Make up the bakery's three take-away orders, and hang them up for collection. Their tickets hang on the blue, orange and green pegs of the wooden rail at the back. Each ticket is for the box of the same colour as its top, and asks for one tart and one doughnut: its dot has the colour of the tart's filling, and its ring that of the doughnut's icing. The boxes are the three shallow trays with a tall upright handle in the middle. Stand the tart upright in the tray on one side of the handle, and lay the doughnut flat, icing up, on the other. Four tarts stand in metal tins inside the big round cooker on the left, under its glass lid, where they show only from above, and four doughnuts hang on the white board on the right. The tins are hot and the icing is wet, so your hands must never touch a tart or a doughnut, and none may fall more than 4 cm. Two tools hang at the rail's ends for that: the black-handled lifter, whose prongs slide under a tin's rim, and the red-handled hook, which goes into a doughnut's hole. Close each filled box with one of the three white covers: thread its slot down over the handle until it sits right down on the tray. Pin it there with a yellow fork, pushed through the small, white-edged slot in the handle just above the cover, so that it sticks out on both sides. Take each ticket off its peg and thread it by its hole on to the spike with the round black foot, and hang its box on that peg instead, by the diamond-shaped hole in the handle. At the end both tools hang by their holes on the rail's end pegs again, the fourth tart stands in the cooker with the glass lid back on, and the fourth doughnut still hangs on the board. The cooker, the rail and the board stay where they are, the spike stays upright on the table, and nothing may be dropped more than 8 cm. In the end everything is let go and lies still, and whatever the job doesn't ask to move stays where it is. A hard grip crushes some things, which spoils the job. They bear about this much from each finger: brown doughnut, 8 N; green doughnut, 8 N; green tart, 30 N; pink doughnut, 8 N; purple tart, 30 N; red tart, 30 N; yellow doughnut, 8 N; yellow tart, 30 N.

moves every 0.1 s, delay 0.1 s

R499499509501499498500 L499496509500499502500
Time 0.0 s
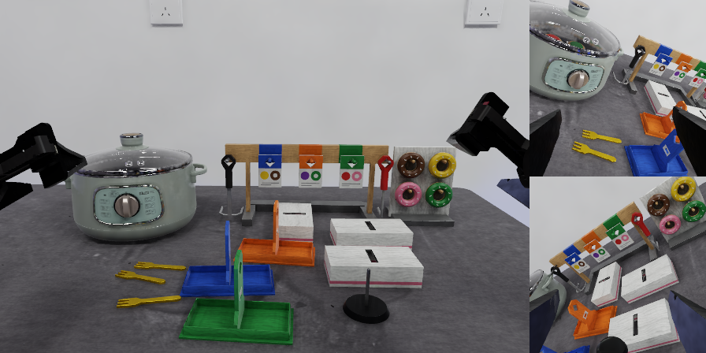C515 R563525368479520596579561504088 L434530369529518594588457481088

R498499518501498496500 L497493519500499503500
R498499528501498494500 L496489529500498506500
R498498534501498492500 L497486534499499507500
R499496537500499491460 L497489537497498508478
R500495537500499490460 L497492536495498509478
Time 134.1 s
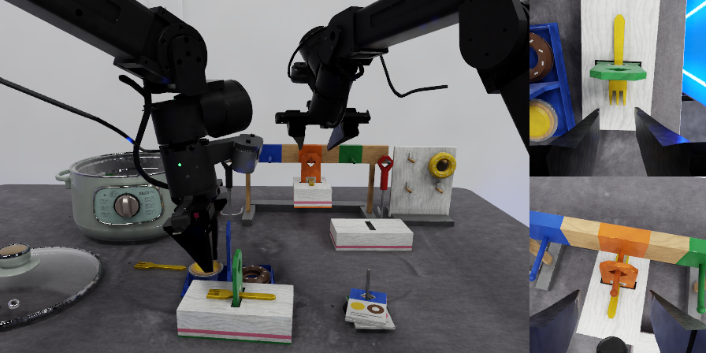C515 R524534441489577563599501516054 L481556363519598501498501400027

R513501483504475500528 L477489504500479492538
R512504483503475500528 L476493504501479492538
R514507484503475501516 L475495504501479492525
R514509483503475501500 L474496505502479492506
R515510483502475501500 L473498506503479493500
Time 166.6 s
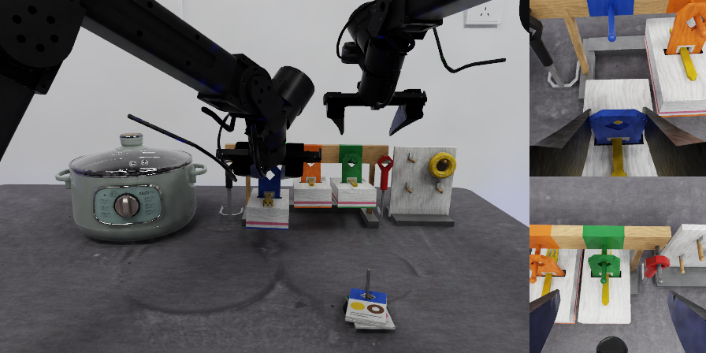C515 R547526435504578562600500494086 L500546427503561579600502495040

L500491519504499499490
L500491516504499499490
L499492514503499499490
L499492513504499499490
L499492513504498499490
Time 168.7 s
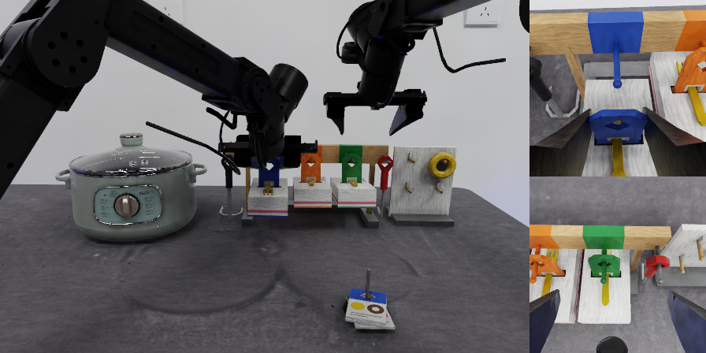C515 R547526435504578562600500494086 L500543438503558581600500496040

L501502525502500501490
L500507526502500501490
L501505523502501500490
L501500523504501499490
L502503513505500500490
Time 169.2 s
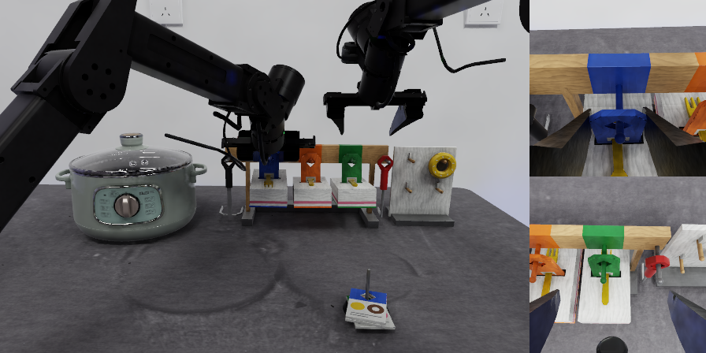C515 R547526435504578562600500494086 L500542450503554584600500497040

L500507507506499500490
L500507502504499500490
L501507499500501501490
L502503498499501500515
L502503498499501500515
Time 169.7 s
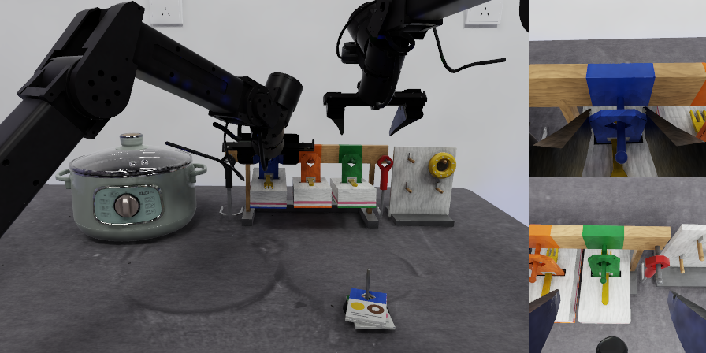C515 R547526435504578562600500494086 L500543452502549587600500498040

L501503498499501500514
L501506498
L500504489
L500499481497500501500
L501489476
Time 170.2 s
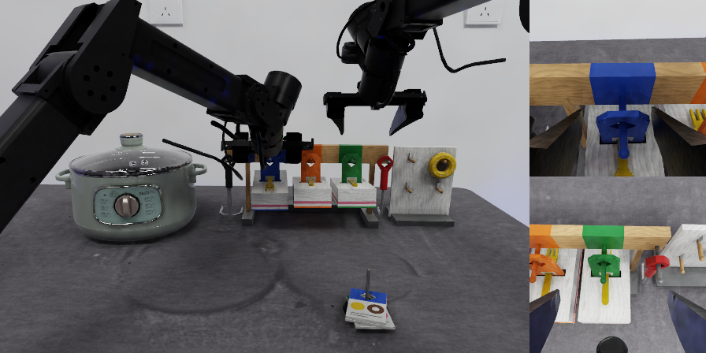C515 R547526435504578562600500494087 L500542451502549587600501497054

L500484474
L493484473
L487485474
L483484476498500500533
L481484478499501500533
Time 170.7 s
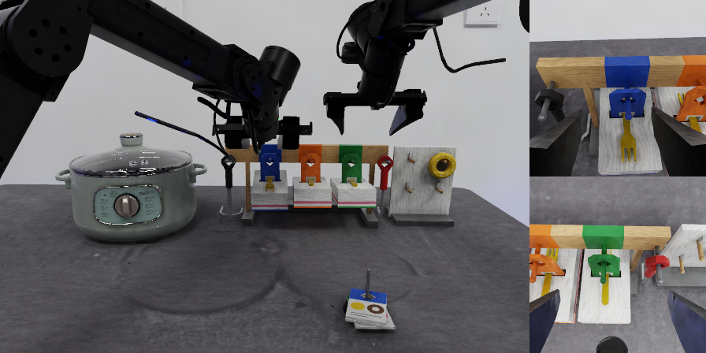C515 R547526435504578562600500494087 L497533439502549587600500497060

L488493486499501500521
L496501495
L501506499
L501506499
L501506499
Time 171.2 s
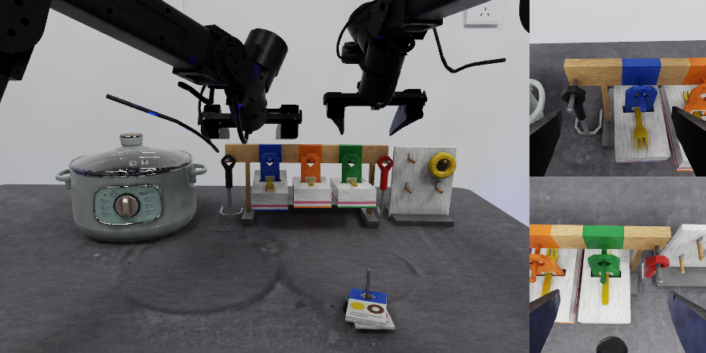C515 R547526435504578562600500494087 L492528435502549587600500497087

L501505499
L500504499
L500503499
L500502500
hold
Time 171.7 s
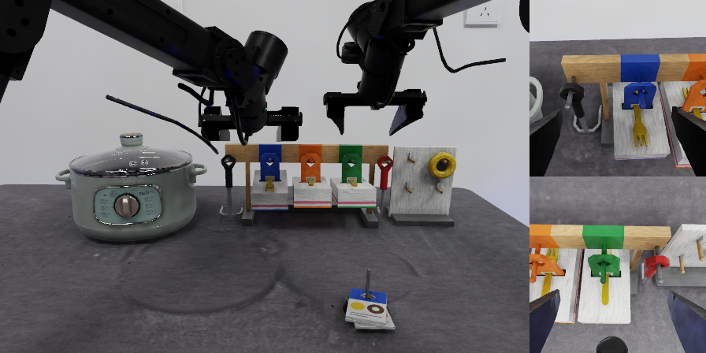C515 R547526435504578562600500494087 L493529435503549587600500497087

hold
hold
hold
hold
hold
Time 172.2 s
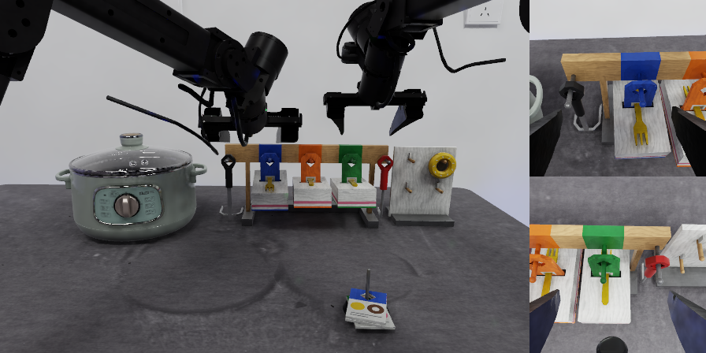C515 R547526435504578562600500494087 L492530435503550587600500497087

hold
hold
hold
hold
hold
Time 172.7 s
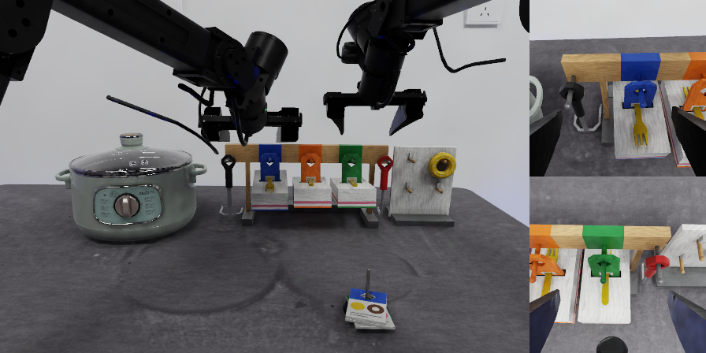C515 R547526435504578562600500494087 L493530435503550587600500497087

hold
hold
hold
hold
hold
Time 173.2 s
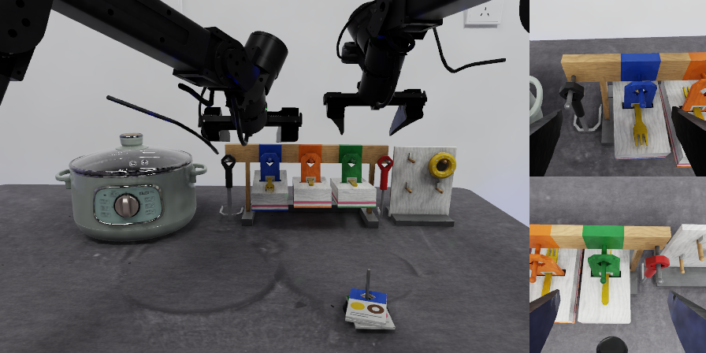C515 R547526435504578562600500494087 L493530435503550587600500497087

done
